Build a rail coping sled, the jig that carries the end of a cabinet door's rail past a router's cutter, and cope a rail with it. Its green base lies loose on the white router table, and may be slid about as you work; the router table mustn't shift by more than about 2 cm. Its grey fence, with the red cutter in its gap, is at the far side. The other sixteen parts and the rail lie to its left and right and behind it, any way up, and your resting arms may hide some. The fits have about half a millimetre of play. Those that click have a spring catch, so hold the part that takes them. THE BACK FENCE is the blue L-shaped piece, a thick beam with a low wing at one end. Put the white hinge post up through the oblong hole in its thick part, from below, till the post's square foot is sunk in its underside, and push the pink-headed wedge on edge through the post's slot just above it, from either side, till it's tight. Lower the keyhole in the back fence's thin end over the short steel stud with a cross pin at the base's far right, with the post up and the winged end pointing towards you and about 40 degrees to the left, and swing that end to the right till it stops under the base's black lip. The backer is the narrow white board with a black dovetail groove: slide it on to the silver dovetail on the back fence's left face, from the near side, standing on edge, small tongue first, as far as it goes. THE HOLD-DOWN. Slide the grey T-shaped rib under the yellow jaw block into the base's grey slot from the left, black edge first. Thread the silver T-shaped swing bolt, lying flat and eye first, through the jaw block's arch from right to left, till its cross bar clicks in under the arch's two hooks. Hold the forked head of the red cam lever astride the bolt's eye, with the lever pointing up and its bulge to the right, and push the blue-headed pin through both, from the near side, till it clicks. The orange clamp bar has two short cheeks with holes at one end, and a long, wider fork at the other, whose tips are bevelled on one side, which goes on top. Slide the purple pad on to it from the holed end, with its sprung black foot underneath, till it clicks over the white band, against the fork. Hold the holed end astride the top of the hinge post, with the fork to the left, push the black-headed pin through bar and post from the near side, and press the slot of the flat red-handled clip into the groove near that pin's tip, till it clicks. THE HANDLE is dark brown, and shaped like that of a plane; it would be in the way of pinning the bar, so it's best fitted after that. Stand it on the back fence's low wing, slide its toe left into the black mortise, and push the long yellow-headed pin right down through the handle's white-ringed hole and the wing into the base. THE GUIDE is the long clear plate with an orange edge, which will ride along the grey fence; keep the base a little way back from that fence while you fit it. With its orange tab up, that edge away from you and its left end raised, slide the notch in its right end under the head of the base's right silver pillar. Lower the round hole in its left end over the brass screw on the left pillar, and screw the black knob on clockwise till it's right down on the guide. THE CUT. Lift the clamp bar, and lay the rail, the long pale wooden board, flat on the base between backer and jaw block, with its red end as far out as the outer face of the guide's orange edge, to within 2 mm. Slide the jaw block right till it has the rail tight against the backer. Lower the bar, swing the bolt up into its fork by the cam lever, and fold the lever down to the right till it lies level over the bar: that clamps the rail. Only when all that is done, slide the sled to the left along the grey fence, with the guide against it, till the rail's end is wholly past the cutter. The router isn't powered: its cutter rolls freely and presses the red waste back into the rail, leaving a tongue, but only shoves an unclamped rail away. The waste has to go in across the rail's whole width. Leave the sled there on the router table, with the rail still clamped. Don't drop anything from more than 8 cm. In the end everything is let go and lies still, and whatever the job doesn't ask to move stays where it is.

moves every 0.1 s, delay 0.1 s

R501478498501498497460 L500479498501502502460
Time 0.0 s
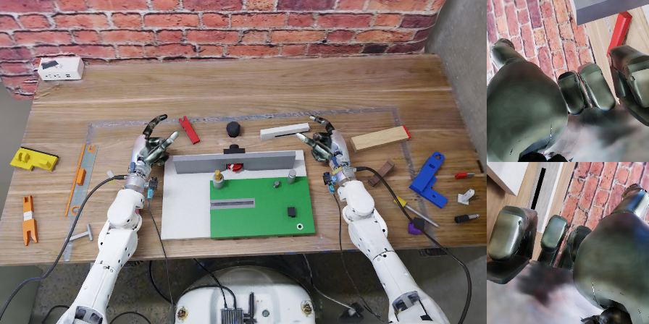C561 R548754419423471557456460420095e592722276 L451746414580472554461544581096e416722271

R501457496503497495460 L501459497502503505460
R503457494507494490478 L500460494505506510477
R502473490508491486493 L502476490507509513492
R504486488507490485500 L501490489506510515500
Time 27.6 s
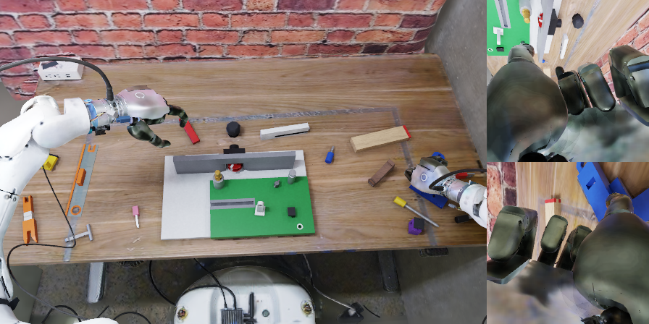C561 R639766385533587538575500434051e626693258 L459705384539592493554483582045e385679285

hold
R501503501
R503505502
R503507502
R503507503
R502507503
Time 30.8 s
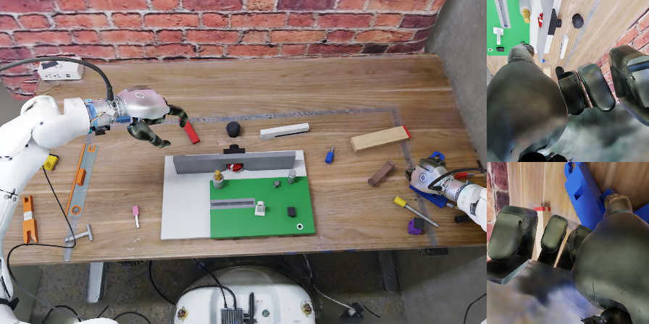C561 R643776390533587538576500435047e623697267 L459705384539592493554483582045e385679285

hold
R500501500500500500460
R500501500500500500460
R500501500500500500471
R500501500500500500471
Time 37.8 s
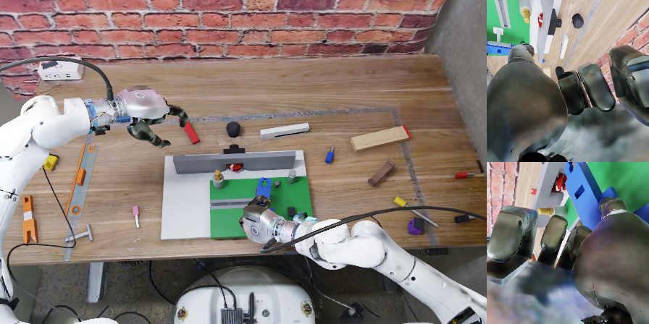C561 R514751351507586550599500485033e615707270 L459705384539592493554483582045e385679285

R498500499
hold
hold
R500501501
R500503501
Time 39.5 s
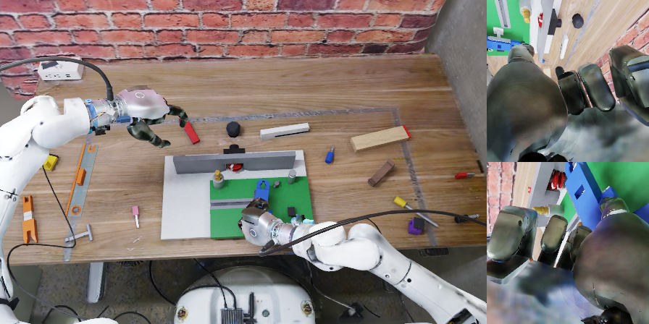C561 R513755352507586550599500486033e614708269 L459705384539592493554483582045e385679285

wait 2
R500503499499499501490
R500506499
R502506500
R501507500
R500508499
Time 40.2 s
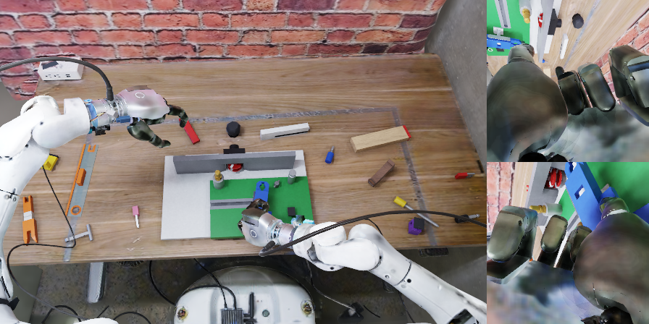C561 R513757352506586550599501486033e615708269 L459705384539592493554483582045e385679285

R501507499
R500506499
R500507500
R500507499
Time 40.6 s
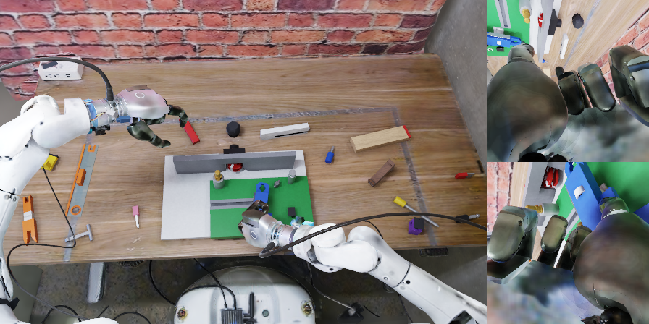C561 R513760352506586550599501486033e614709268 L459705384539592493554483582045e385679285

R500507499
R499508499
R499507499
R499507499
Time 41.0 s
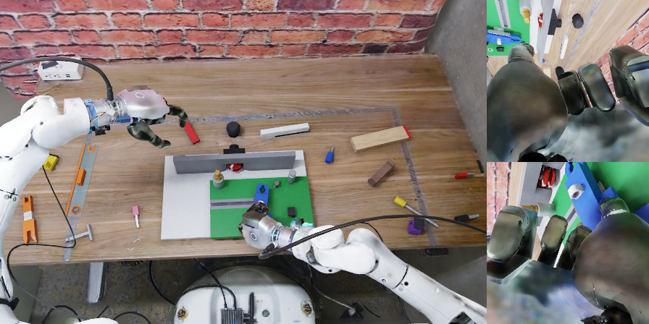C561 R513762352506586550599501486033e614709267 L459705384539592493554483582045e385679285

R500507500
R500506499
R500506499
R499507499
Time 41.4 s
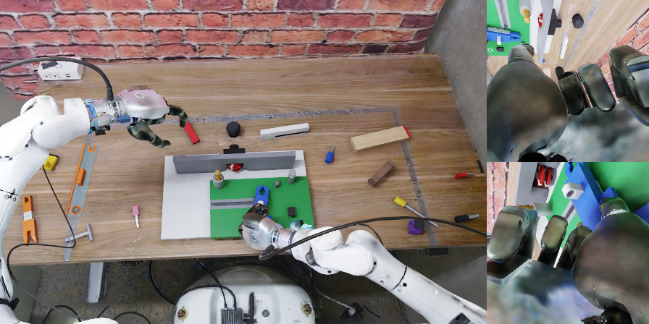C561 R513765352506586550599501486033e614710266 L459705384539592493554483582045e385679285

R500506499
R499505499
R500504500
R500503499
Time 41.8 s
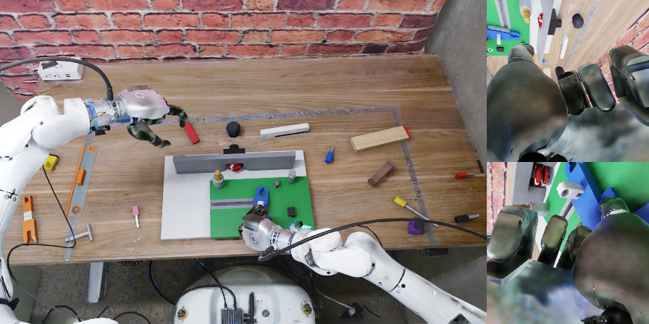C561 R513767352506586550599501486033e613710266 L459705384539592493554483582045e385679285

R500503499
R500504499
R500503500
R500500500
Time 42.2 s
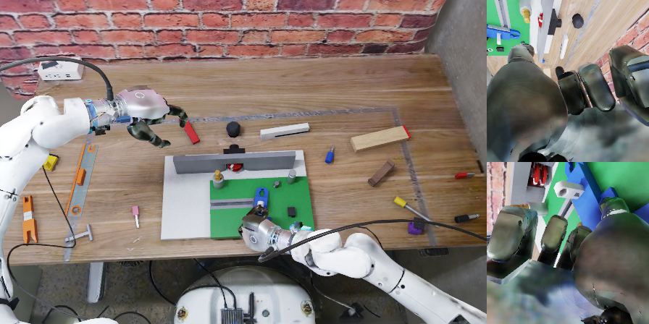C561 R513768352506586550599501486033e613710266 L459705384539592493554483582045e385679285

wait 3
L492512497502504502486
L485525493503508504486
L482531492502508504500
L483531492501509504500
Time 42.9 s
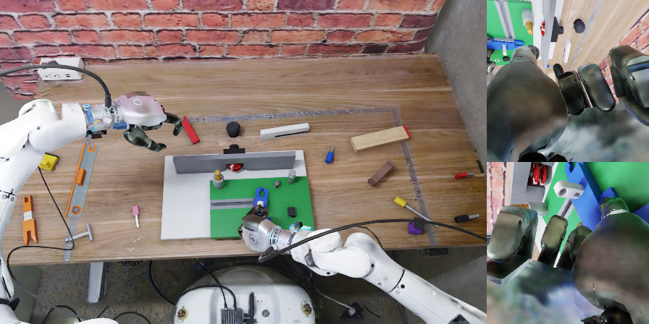C561 R513768351506587550599501486033e613710266 L455711382534594494561483578031e385679286

L482531492502509504500
L483529493502509504500
L483527492502509504500
L483528493503509504500
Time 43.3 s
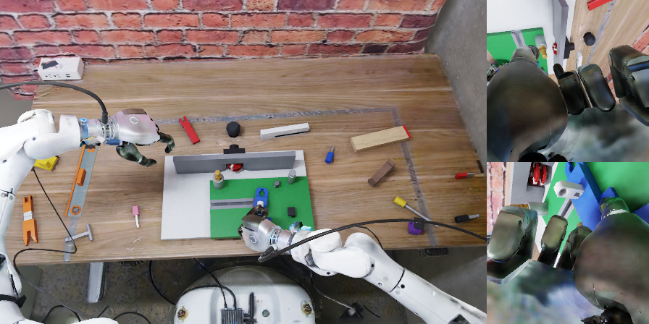C561 R513768351506587550599501486033e613710266 L447723378526596492572486568031e387682288

L484527493503509503500
L484526493503509503500
L484525494503509503500
L485524494503508503500e498485507
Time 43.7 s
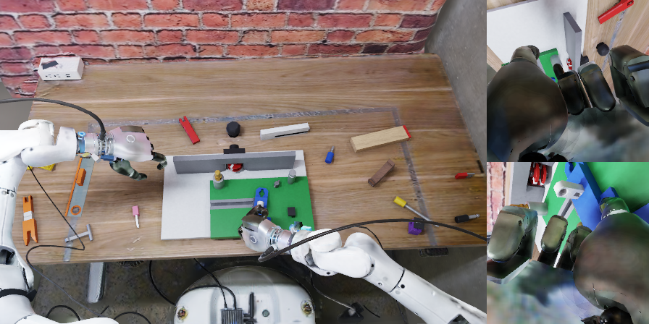C561 R513768351506587550599501486033e613710266 L440736374518598493582489557031e390684291

L485523494503509503500
L482527491502510505500
L484526490502510504500
L485525490502510504500
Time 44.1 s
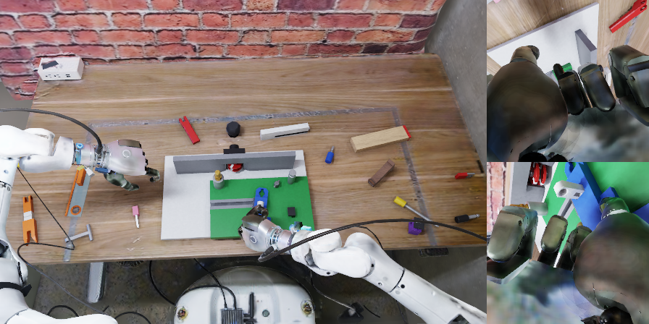C561 R513768351506587550599501486033e613710266 L433748371512599495589492546031e389679293

L486526491503510504500
L488524492503509503500e496490500
L493515494501506502500e496488501
L490514494500505503500
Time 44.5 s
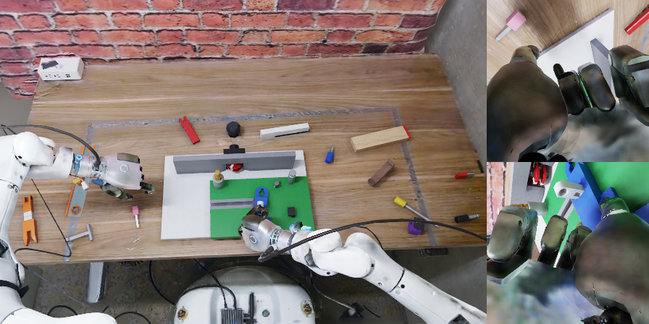C561 R513768351506587550599501486033e613710266 L427757367506600497594495534031e388678293

L491514496501505502500
L492514496501504502500
L494511496501503502500
L495508497e498493500
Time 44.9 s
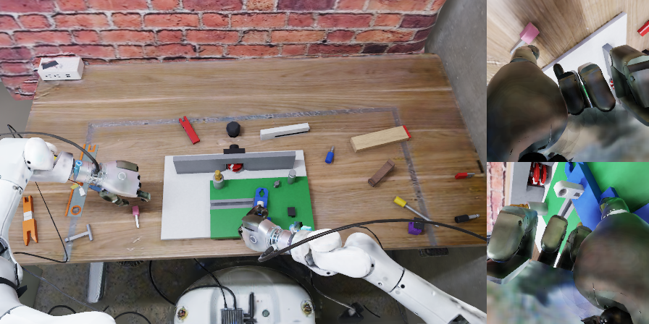C561 R513768351506587550599501486033e613710266 L424763366503600498596498528031e388676294

L496507498501502501500e498491501
L493507498501503502500
L495506498
L496506499500502501500
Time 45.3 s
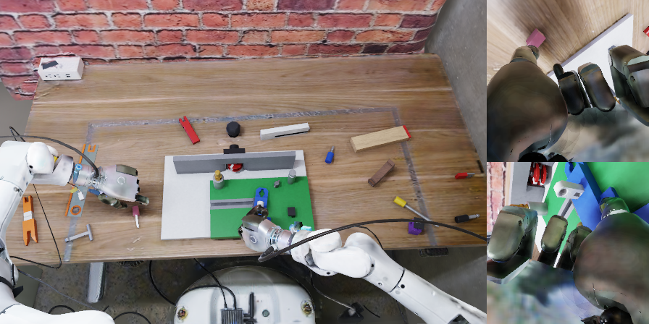C561 R513768351506587550599501486033e613710266 L422766365501600499597499525031e388674294

L496505499
L499502500
hold
hold
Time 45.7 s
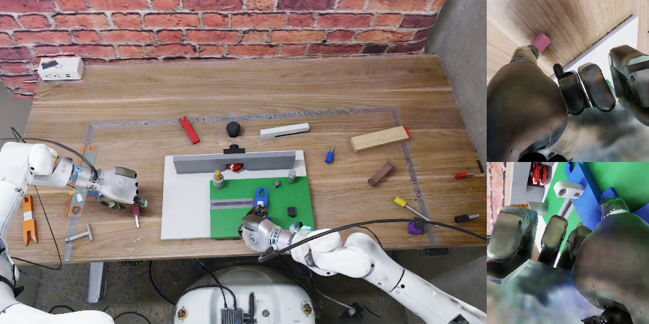C561 R513768351506587550599501486033e613710266 L421767364501600499597500524031e388675294

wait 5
L501503500
L501506500
L501509499
L500510498
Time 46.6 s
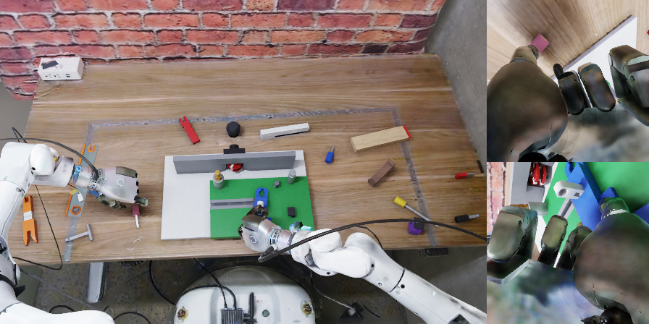C561 R513768351506587550599501486033e613710266 L421768365501600500597500523031e388675295

L500509498
L500509498
L501509498500501500500e501497503
L501509498e501497503
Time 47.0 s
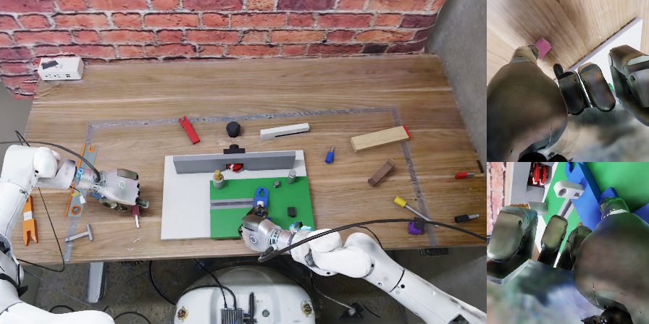C561 R513768351506587550599501486033e613710266 L422772365501600500597499523031e389676295

L498508499
L499505500
L501505500
L500507499
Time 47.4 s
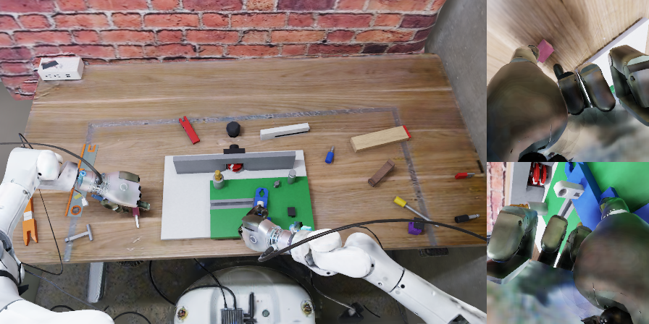C561 R513768351506587550599501486033e613710266 L422774364500600500597500523031e390676296

L500509498
L500509498
L500507498
L500507498
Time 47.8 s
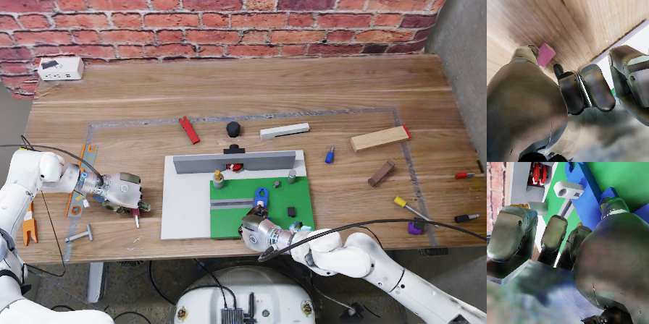C561 R513768351506587550599501486033e613710266 L422777365500600500597500523031e391677297

L500508499
L500507498e502498503
L500505498e501497503
L498504499
